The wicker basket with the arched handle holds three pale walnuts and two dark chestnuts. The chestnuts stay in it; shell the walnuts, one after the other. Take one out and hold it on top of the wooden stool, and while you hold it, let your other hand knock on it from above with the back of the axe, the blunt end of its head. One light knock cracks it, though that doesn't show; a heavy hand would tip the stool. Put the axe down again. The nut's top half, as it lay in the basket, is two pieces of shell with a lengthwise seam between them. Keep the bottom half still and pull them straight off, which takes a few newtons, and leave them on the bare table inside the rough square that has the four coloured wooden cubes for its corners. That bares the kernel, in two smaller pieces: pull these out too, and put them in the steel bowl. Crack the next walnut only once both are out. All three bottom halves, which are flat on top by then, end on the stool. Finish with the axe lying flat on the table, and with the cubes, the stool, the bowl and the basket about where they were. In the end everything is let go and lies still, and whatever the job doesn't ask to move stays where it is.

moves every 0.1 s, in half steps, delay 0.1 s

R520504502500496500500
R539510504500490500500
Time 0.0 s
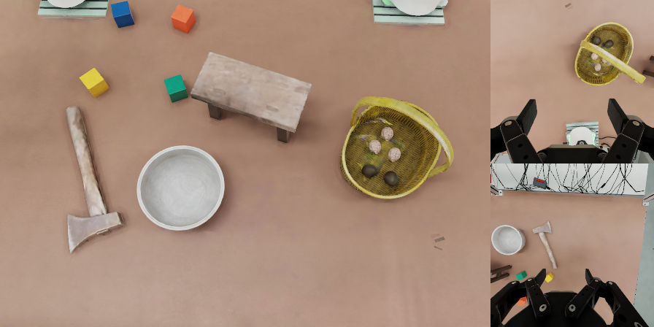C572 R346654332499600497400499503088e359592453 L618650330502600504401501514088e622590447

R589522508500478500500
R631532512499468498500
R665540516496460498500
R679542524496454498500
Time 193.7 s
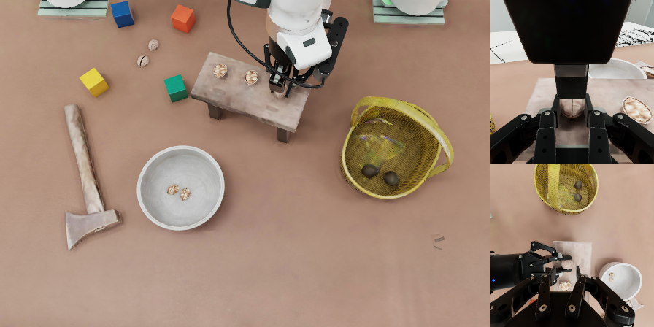C572 R516699364500600500464500407049e416632430 L514709361467528410406500535032e629614406

L500506503
L500506503
L500506503
L500506503
L500506503
R500504500 L500506503
R500510500 L500506503
R500522500 L500506503
R500530500 L500506503
R499530498 L500506503
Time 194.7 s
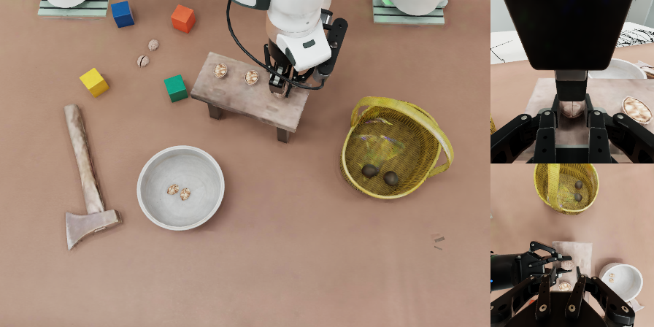C572 R516700364500600501465501406049e416632430 L514709361467528410406500535032e629614406

R497528497 L500506503
R496524495 L500506503
R496522495 L500506503
R496522495 L500506503
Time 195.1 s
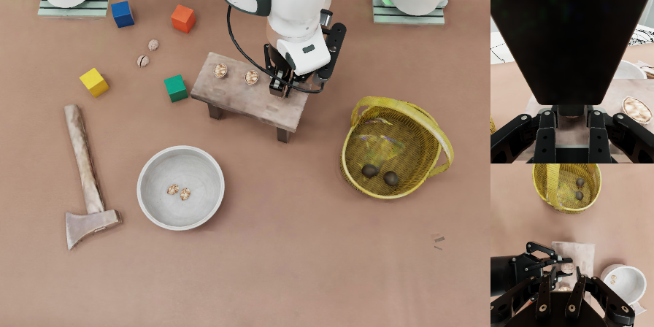C572 R516704364500600501465501406049e416632429 L514709361467528410406500535032e629614406

R496520495 L500506503
R496518495 L500506503
R496514495 L500506503
R496508495 L500506503
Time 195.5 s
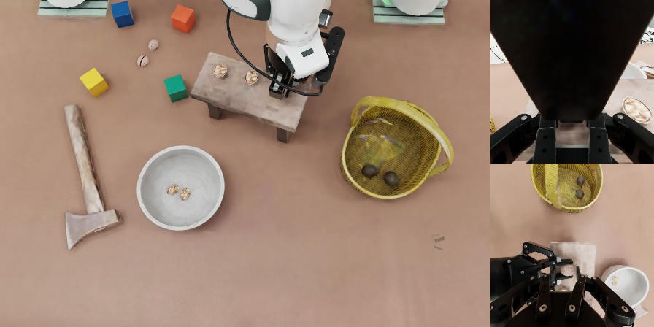C572 R516707364500600501465501406049e416632429 L514709361467528410406500535032e629614406

R496504495 L500506503
R498502494 L500506503
R498502494 L500506503
R498502494 L500506503
R499502496 L500506503
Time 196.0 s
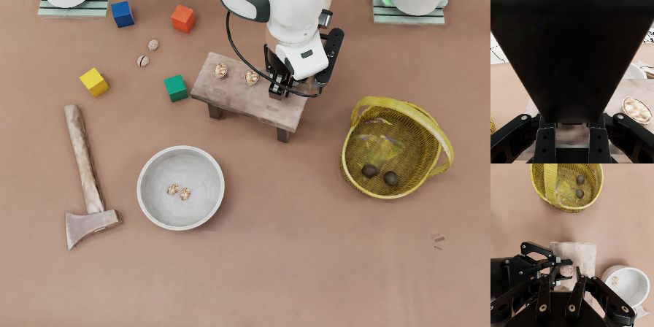C572 R516707364500600501465501406049e416632429 L514709361467528410406500535032e629614406

L500506503
L500506503
L500506503
L500506503
L500506503
R501502502500500500460 L500506503
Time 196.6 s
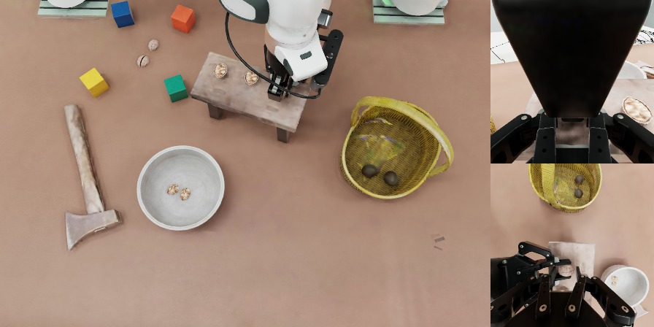C572 R515708363500600500465500406049e416632429 L514709361467528410406500535032e629614406

R501500502500500500460 L500506503
R501500502500500500460 L500506503
R501500502500500500466 L500506503
R501500502500500500466 L500506503
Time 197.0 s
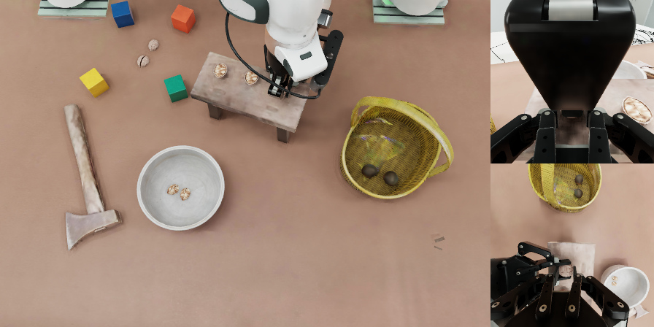C572 R515708363500600500465500407035e416632429 L514709361467528410406500535032e629614406

R501500502500500500466 L500506503
L500506503
L500506503
L500506503
L500506503
L500506503
L500506503
L500506503
L500506503
L500506503
L500506503
L500506503
L500506503
R501498502 L500506503
R501494502 L500506503
R501484502 L500506503
R501474502 L500506503
R499454498 L500506503
R498434494 L500506503
R488414489 L500506503
R476402483 L500506503
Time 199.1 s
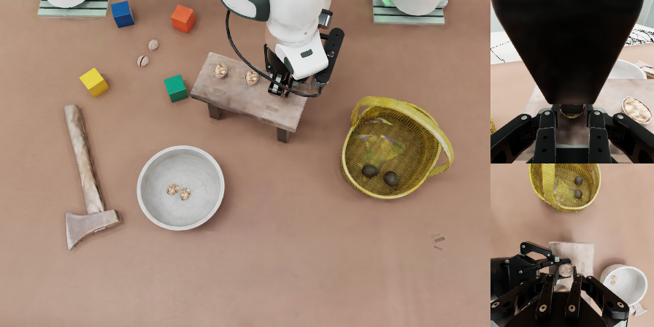C572 R516705363500600500464500407035e416632429 L514709361467528410406500535032e629614406

R442418488 L500506503
R411436498 L500506503
R366460519504496502490 L500506503
R333478538504496502490 L500506503
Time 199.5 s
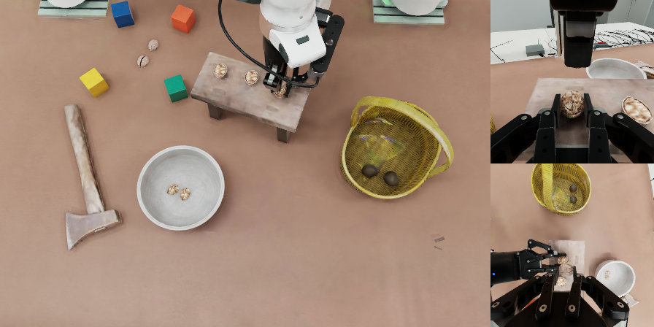C572 R512694360501600498463499407035e412627431 L514709361467528410406500535032e629614406

R308490558504494502490 L500506503
R290498575505494503490 L500506503
R285500584503494503490 L500506503
R289502586501494502490 L500506503
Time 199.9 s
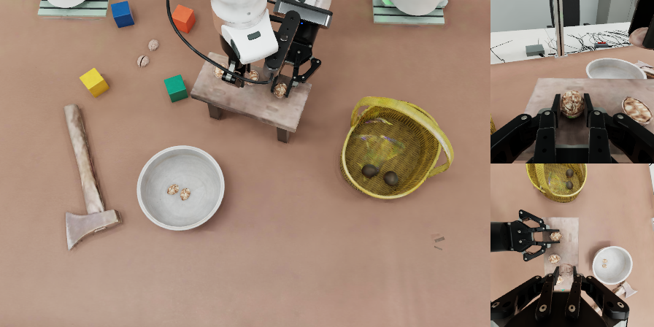C572 R490693363501600500462500407035e397609437 L514709361467528410406500535032e629614406

R303512590 L500506503
R316522590 L500506503
R342546600 L500506503
R362564606499496498490 L500506503
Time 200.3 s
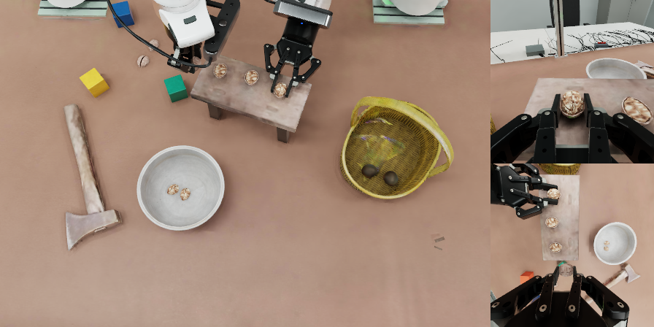C572 R465695373499600500463500407035e381595452 L514709361467528410406500535032e629614406

R390590618 L500506503
R406606625499498498490 L500506503
R417616629 L500506503
R427620632 L500506503
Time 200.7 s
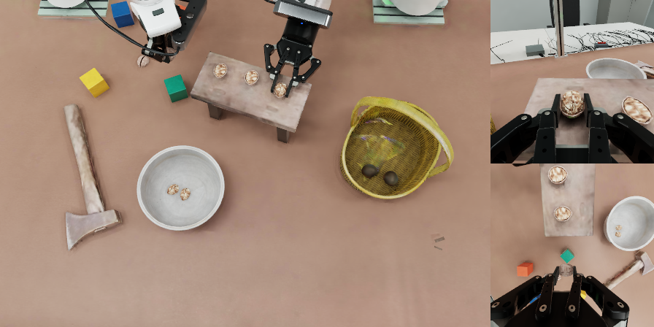C572 R450710389499600501462500408035e374591463 L514709361467528410406500535032e629614406

R432618629499500498490 L500506503
R434614625 L500506503
R442610609 L500506503
R449608593 L500506503
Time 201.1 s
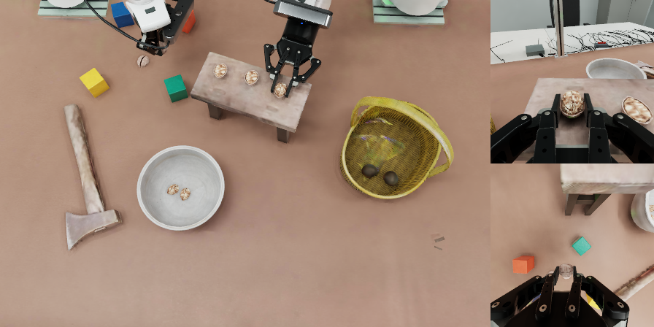C572 R440730407499600501462501407035e373590467 L514709361467528410406500535032e629614406

R465606565 L500506503
R480610545 L500506503
R495604522 L500506503
R503598510 L500506503
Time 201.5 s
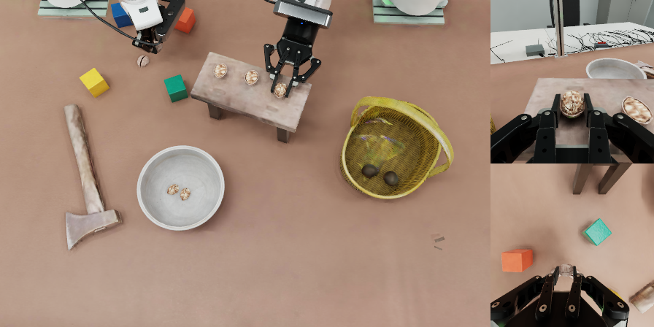C572 R434746418500600499461499408035e375591464 L514709361467528410406500535032e629614406

R504578499 L500506503
R505560491 L500506503
R508536488 L500506503
R513520487 L500506503
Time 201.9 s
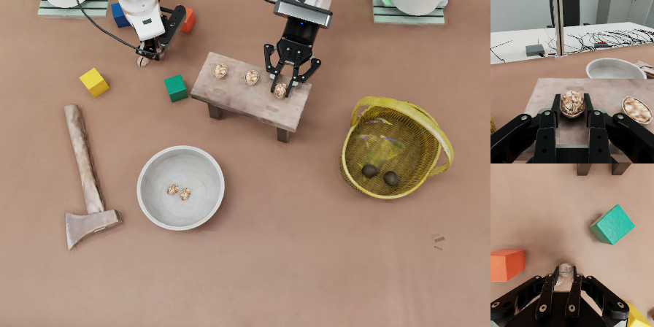C572 R433757419500600500461501408035e382595453 L514709361467528410406500535032e629614406

R514508491 L500506503
R514502491 L500506503
R512500493 L500506503
R509500492 L500506503
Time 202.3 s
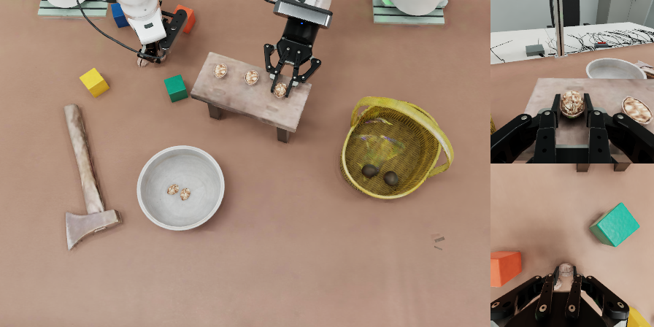C572 R433759419500600501461501408035e384596450 L514709361467528410406500535032e629614406

R509500492 L500506503
R508500491 L500506503
R508500494 L500506503
R505502496 L500506503
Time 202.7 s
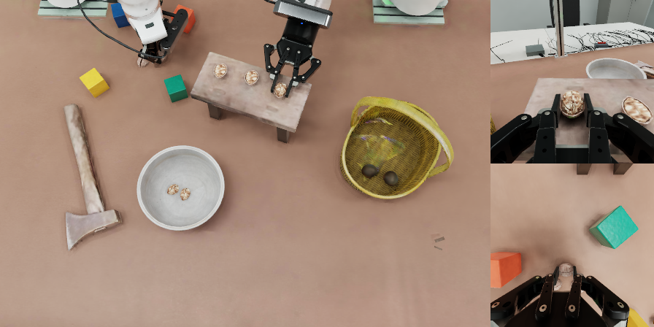C572 R434759418500600500461500408035e384596450 L514709361467528410406500535032e629614406

L500506503
L500506503
L500506503
L500506503
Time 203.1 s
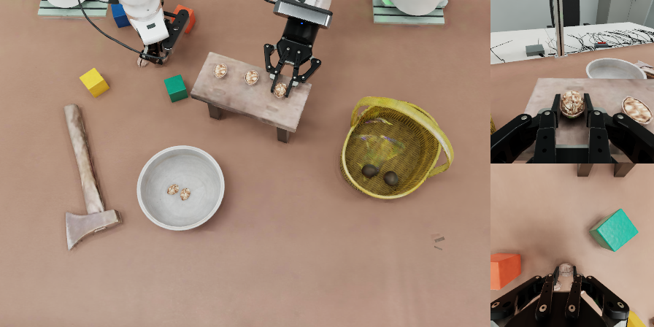C572 R435759418500600500462500407035e384596449 L514709361467528410406500535032e629614406

L500506503
L500506503
L500506503
R499498498500502500515 L500506503
R499498498500502500515 L500506503
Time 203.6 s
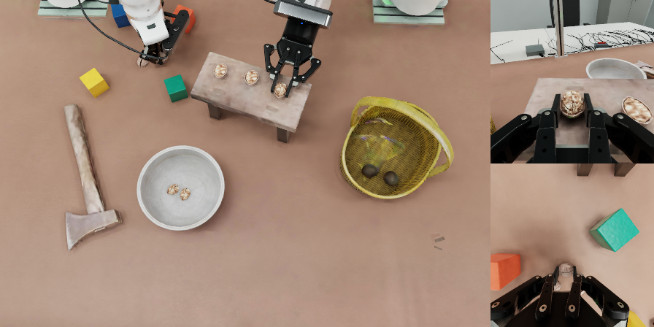C572 R435759418500600500462500408035e384597449 L514709361467528410406500535032e629614406

R499498498500502500515 L500506503
R497498500500500500507 L500506503
L500506503
L500506503
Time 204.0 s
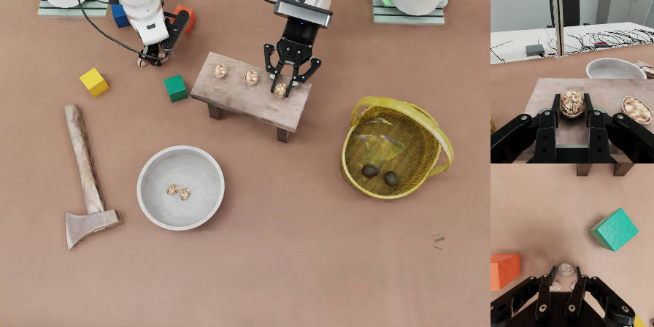C572 R434759418500600500461500408049e384596450 L514709361467528410406500535032e629614406

L501506504
L500506503
L500506503
L500506503
L500506503
L500506503
L500506503
R498486501 L500506503
R498476501 L500506503
R504446492 L500506503
R509420482 L500506503
R517386461 L500506503
R526362443 L500506503
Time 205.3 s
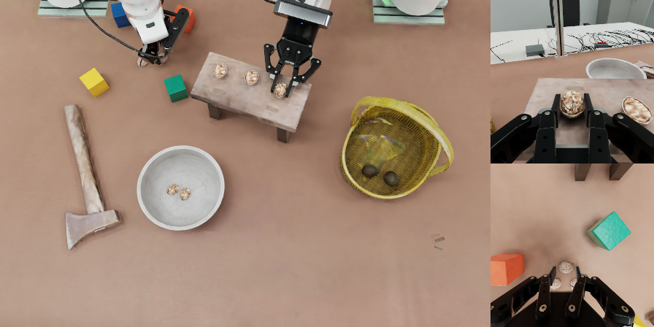C572 R435754417500600502461501408049e381594454 L514709361467528410406500535032e629614406

R537346421 L500506503
R545342409497494500500 L501506504
R552344402499494498500 L500506503
R556352398 L500506503
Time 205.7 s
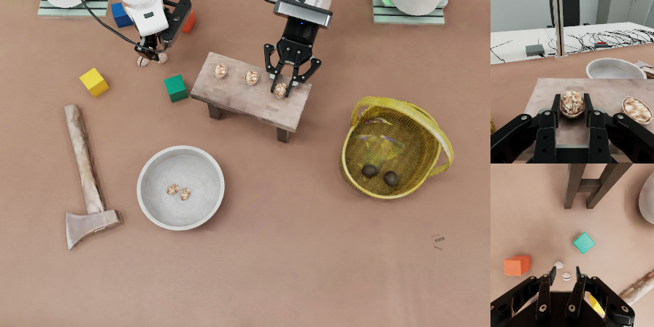C572 R439733405499600499462499408049e374590465 L514709361467528410406500535032e629614406

R558358397502496496500 L500506503
R559362395505496496500 L500506503
R568370396505496496500 L501506504
R576378397505496496500 L500506503
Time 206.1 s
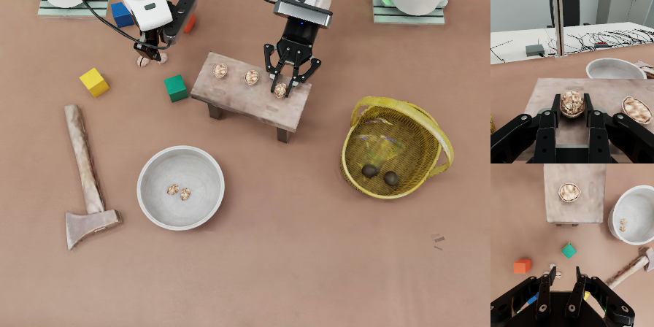C572 R446710391499600498462498407049e372590468 L514709361467528410406500535032e629614406

R604408403505494496500 L500506503
R624436405506494498500 L500506503
R653472412506494501500 L500506503
R678498418506496501500 L500506503
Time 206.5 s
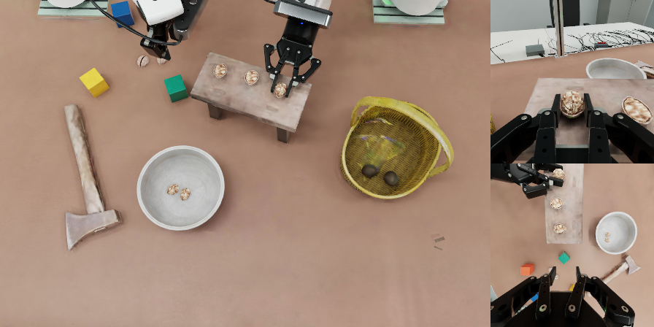C572 R457691379501600498464498407049e375591461 L514709361467528410406500535032e629614406

R697514425 L501506504
R707518428 L500506503
R704518427 L500506503
R703516426 L500506503
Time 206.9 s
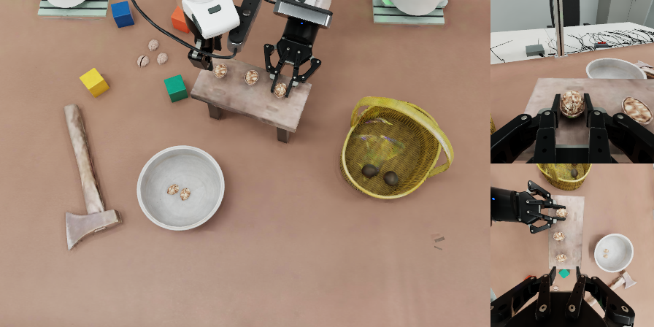C572 R481689371501600499466499406049e388600445 L514709361467528410406500535032e629614406

R682520432 L500506503
R663528440 L500506503
R627542456 L500506503
R597552470 L500506503
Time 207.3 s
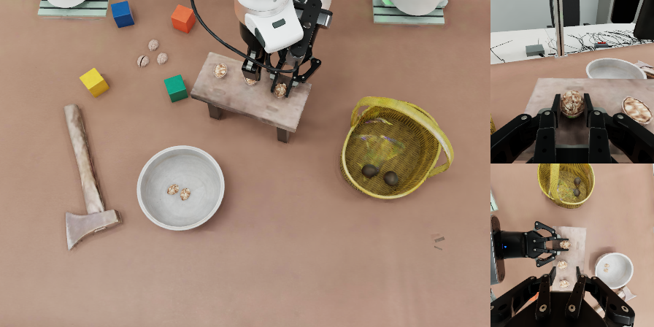C572 R505689365501600501466501406049e405617432 L514709361467528410406500535032e629614406

R566556486 L501506504
R540552496 L500506503
R523540500 L500506503
R516530500 L500506503
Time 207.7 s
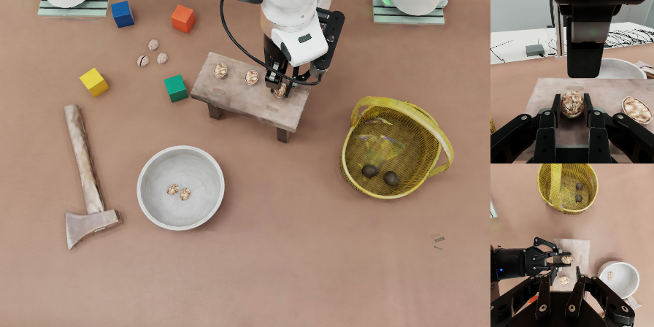C572 R514695364501600502466502406049e414630429 L514709361467528410406500535032e629614406

R513524497 L501506504
R515522496 L500506503
R513522494 L500506503
R513522494 L500506503
R513522494 L500506503
R513522494 L501506504
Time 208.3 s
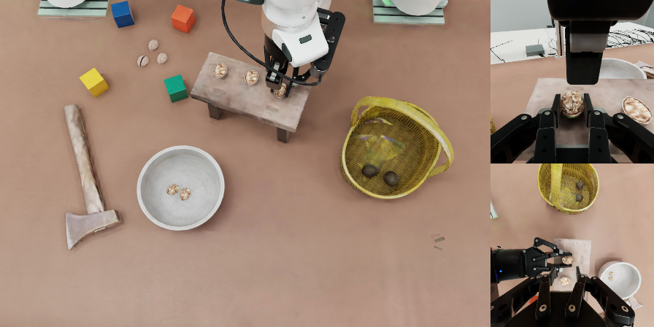C572 R514696364501600502465502406049e414630429 L514709361467528410406500535032e629614406

R513522494 L501506504
R512518496 L500506503
R506512495 L500506503
R502504496 L500506503
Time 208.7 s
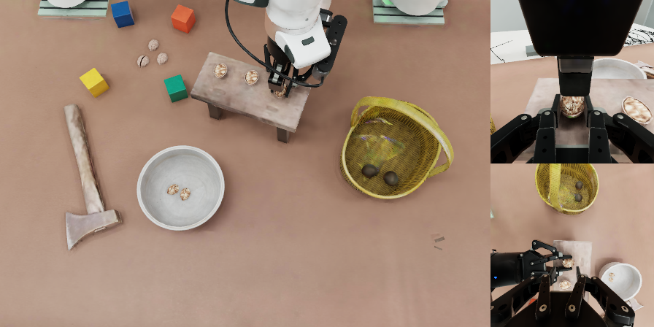C572 R515699364500600501465501406049e415631429 L514709361467528410406500535032e629614406

R500496497 L500506503
R499494498 L501506504
R500494500 L500506503
R498494501 L501506504
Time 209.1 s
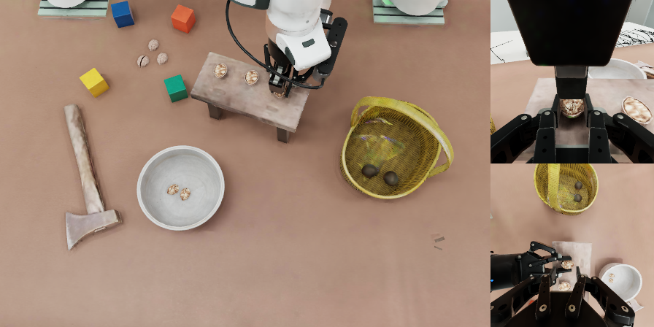C572 R516699363501600500465500406049e415632429 L514709361467528410406500535032e629614406

R498496501 L501506504
L500506503
L500506503
L500506503
L500506503
L501506504
L501506504
L501506504
L501506504
L500506503
L500506503
R497502503 L501506504
R497506503 L501506504
R497516503 L501506504
R497524503 L501506504
R497534503 L500506503
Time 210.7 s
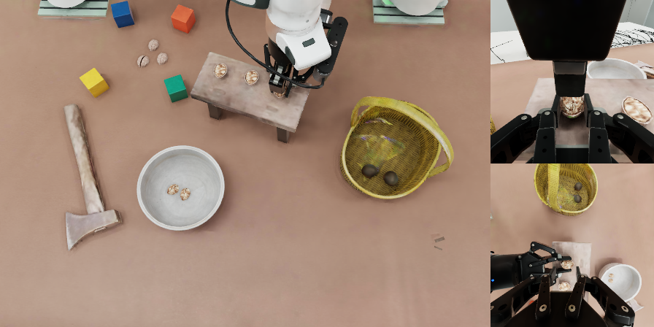C572 R516699363501600500465500407049e415632429 L514709361467528410406500535032e629614406

R498538501 L501506504
R500538497 L501506504
R502536496 L501506504
R502536493 L501506504
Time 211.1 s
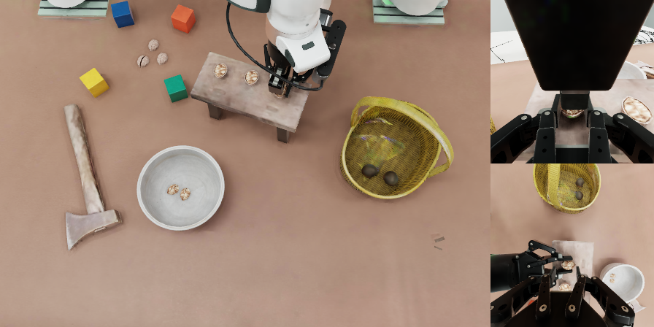C572 R515702364499600501465500406049e415632429 L514709361467528410406500535032e629614406

R502534493 L501506504
R502530493 L501506504
R502528493 L501506504
R502524493 L501506504
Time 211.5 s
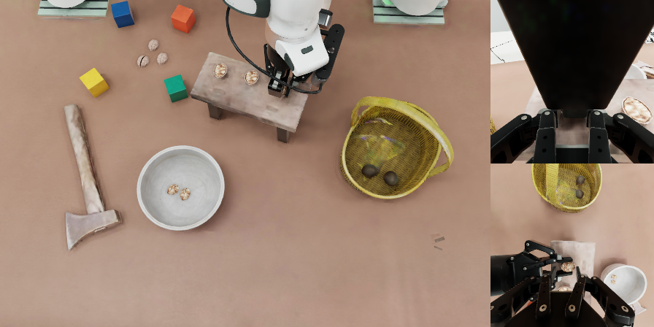C572 R515705364499600501465500406049e415632429 L514709361467528410406500535032e629614406

R503520495 L501506504
R503516495 L501506504
R503514495 L501506504
R502514493 L501506504
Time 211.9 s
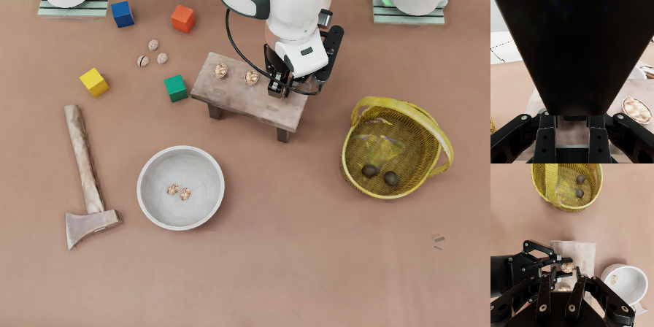C572 R515706364499600501465501406049e415632429 L514709361467528410406500535032e629614406

R502514493 L501506504
R501514494 L501506504
R500510497 L501506504
L501506504
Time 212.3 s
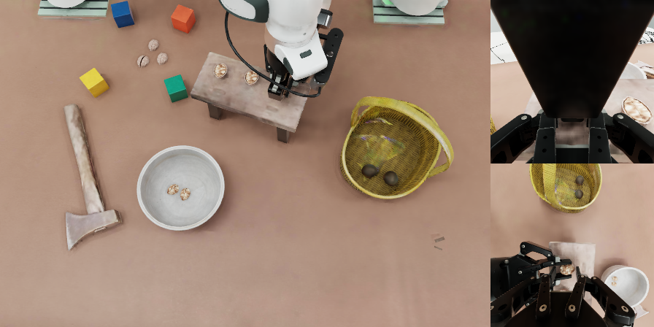C572 R515707363500600500465500406049e415632428 L514709361467528410406500535032e629614406

L501506504
R501496502 L501506504
R501496502 L501506504
R501496502 L501506504
R501496502 L501506504
R501496502 L501506504
R501496502 L501506504
R501496502 L501506504
R501496502 L501506504
L501506504
L501506504
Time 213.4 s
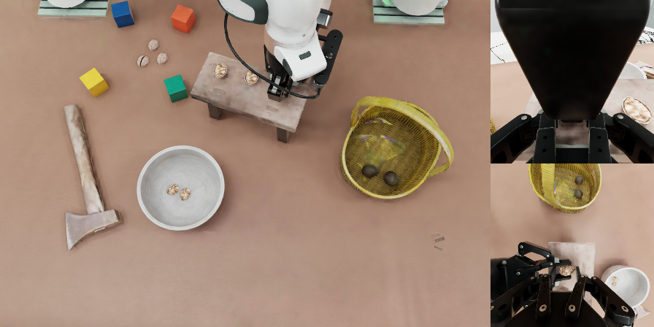C572 R515708363501600500465500406049e415632428 L514709361467528410406500535032e629614406

L501506504
R501500502501500502460 L501506504
R500500503501500502460 L501506504
R498500501501500502460 L501506504
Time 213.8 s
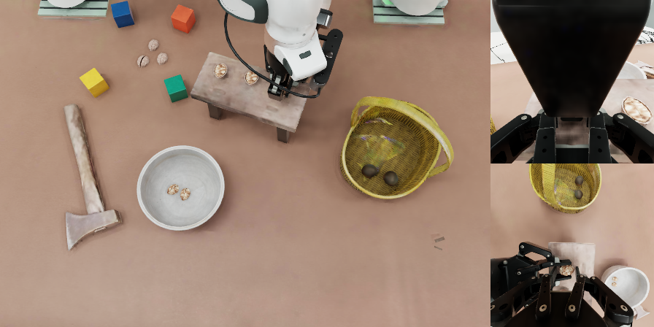C572 R516708363501600500465500406037e415631428 L514709361467528410406500535032e629614406

R498500501501500502471 L501506504
R500500503501500502475 L501506504
R500500503501500502475 L501506504
R500500503501500502475 L501506504
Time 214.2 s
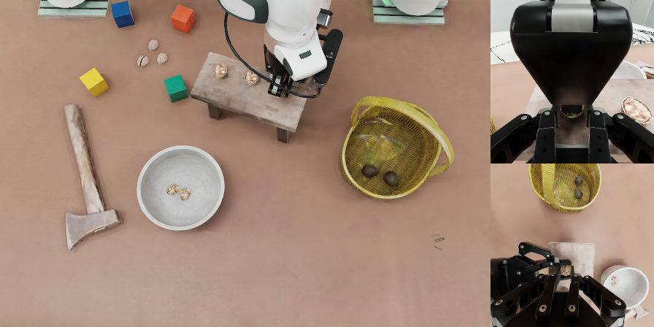C572 R515707363501600500465500406026e415631428 L514709361467528410406500535032e629614406

L503506503
L504506502
L503506500
L504506499
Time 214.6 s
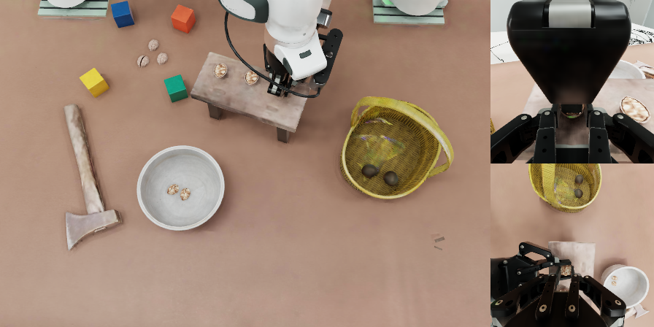C572 R515707363500600500465500407026e415632428 L514709361466528410406500535032e629615406

L504506499
L504506499
L504506499
L504506499
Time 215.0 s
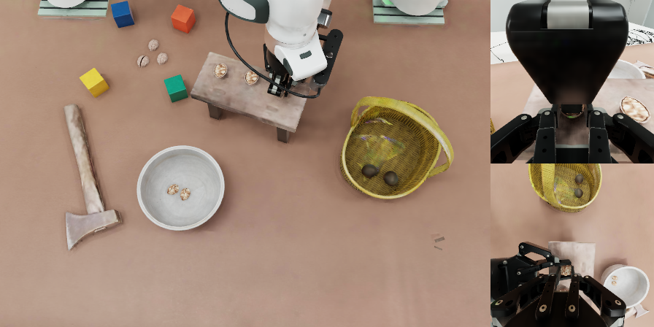C572 R515707363500600501464500407026e415632428 L514709361466528410406500535032e629615406

L504506499
L504506499
L504506499
L504506499
R503498500 L504506499
R503496500 L504506499
R503488500 L504506499
R503478500 L504506499
R500462500 L504506499
R497446503 L504506499
R485440504 L504506499
R471440505 L504506499
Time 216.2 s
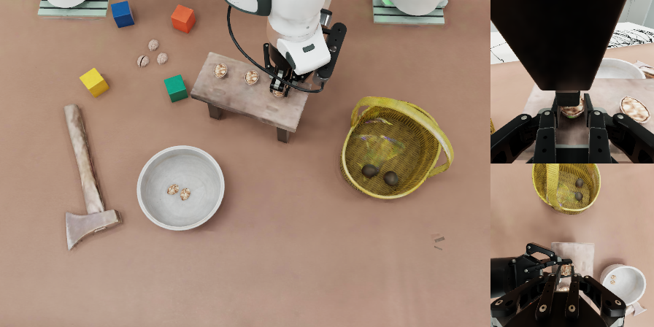C572 R516703364500600500465500406026e416632429 L514709361466528410406500535032e629615406

R463450505 L504506499
R459460507 L504506499
R463476505 L504506499
R464492506 L504506499
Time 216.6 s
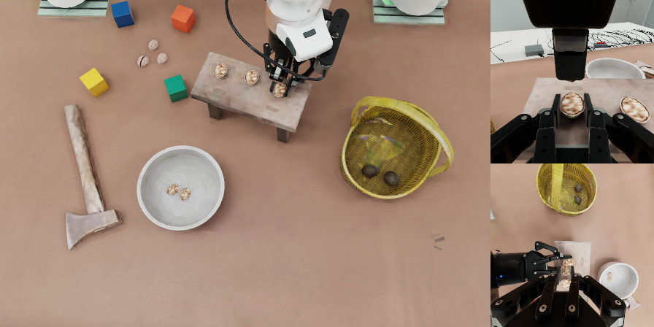C572 R516695364501600498465499406026e415629430 L514709361466528410406500535032e629615406

R468500505 L504506499
R469504507 L504506499
R471502505 L504506499
R473502504 L504506499
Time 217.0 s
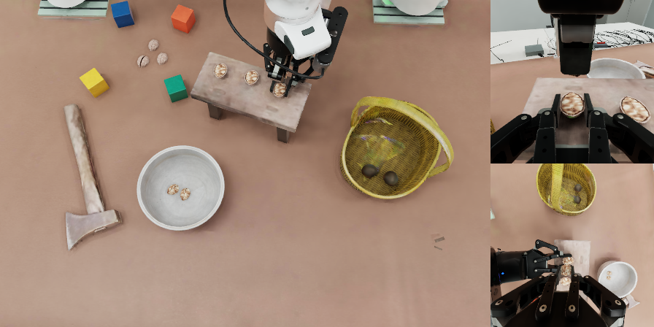C572 R515694364500600499465499407026e414628430 L514709361466528410406500535032e629615406

R474502506 L504506499
R479510509 L504506499
R487518513 L504506499
R496524511 L504506499
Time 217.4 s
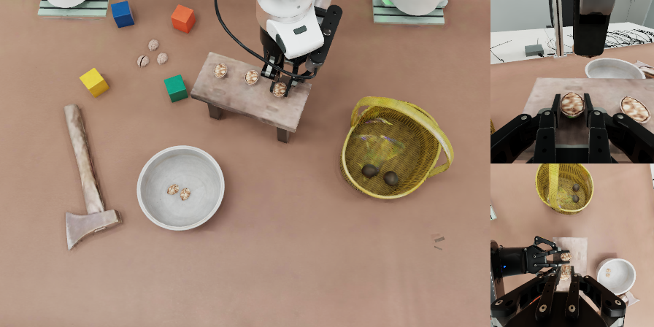C572 R511691364501600500463500407026e412625430 L514709361466528410406500535032e629615406

R503524507 L504506499
R504516502 L504506499
R505506496 L504506499
R505500493 L503506500
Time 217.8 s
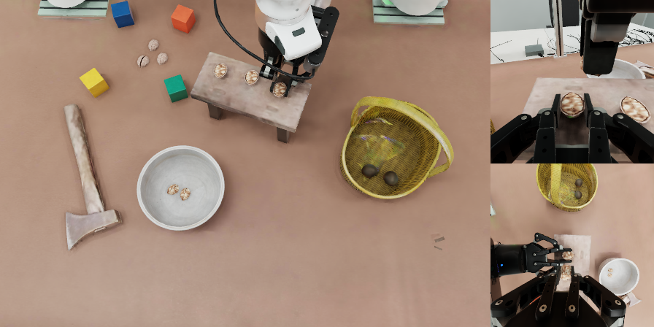C572 R511695366500600501465500406026e411624431 L514709361466528410406500535032e629615406

R505498493 L504506499
R505498493 L504506499
R503498495 L504506499
R503498495 L504506499
R503498495 L504506499
R505498496 L504506499
R503500497 L504506499
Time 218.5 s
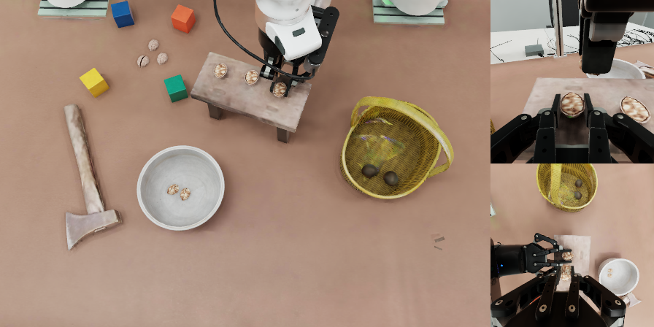C572 R511694365500600500465500406026e411624431 L514709361466528410406500535032e629615406

R503502497 L504506499
R502504499 L504506499
R502504499 L504506499
L504506499
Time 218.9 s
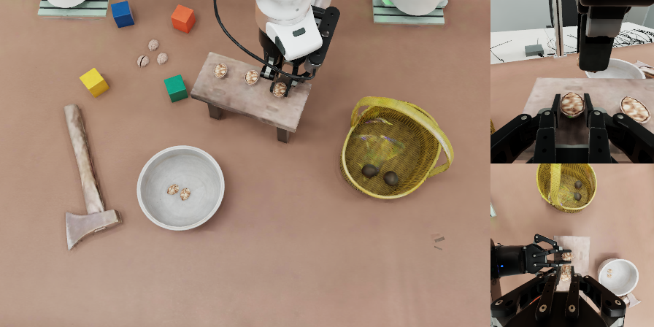C572 R511694365501600500465500406026e411624431 L514709361466528410406500535032e629615406

L504506499
L504506499
R498498504 L504506499
R498498504 L504506499
